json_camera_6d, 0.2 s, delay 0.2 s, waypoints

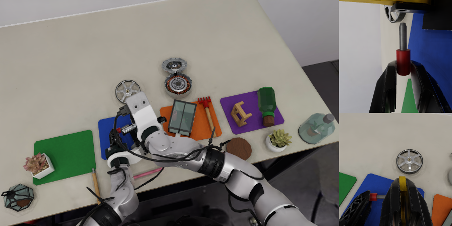R -98 -5 664, -49 -53 69, 85 -46 25, 8. L -164 61 730, -28 -67 69, 14 68 72, 16. Camera 712, 0 -48 -88
{"right": {"position": [-0.098, -0.005, 0.664], "rotation": [-0.182, -0.716, -0.674, 0.854, -0.455, 0.253], "gripper": 0.008}, "left": {"position": [-0.164, 0.061, 0.730], "rotation": [0.951, -0.294, 0.094, 0.139, 0.681, 0.719], "gripper": 0.016}}

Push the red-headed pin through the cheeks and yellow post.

{"right": {"position": [-0.100, -0.001, 0.668], "rotation": [-0.189, -0.715, -0.673, 0.849, -0.464, 0.253], "gripper": 0.000}, "left": {"position": [-0.165, 0.060, 0.730], "rotation": [0.950, -0.300, 0.085, 0.150, 0.679, 0.719], "gripper": 0.000}}
